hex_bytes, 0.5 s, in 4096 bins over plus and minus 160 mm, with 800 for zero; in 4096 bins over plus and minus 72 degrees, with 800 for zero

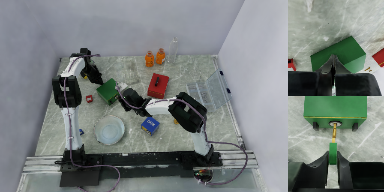R -116 902 497, -58 58 57, 70 1 71, 14. L -260 901 641, 29 94 17, 82 -34 46, 0. Camera 952, 0 85 52, 100 0 0

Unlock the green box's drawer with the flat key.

8548038C07FF7B47FEFFF7D680D80D7FF8057FEFFF
